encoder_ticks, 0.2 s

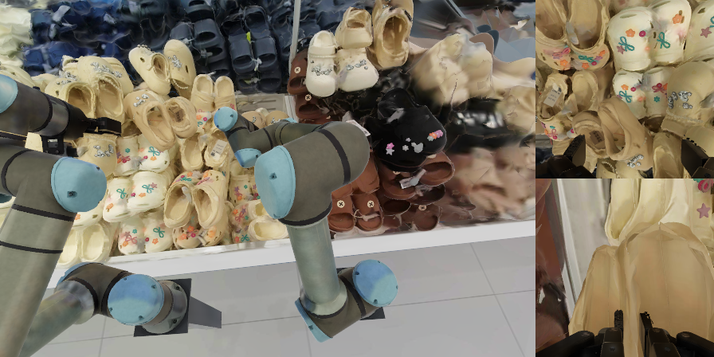R joints 113 -59 102 -144 -119 20, 590 -48 974, 33 -38 -86, 5 92 -39, 17. L joints 73 -128 113 -103 -82 -14, 369 369 1343, 48 1 -87, 1 100 1, 88. Camera -106 -26 1891, 50 -3 -87, -6 -100 -1
3336,1381,3209,410,691,2277,17,2874,597,3330,871,1118,1891,88

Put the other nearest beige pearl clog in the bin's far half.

3335,1384,3211,404,691,2277,0,2874,597,3330,871,1118,1891,88
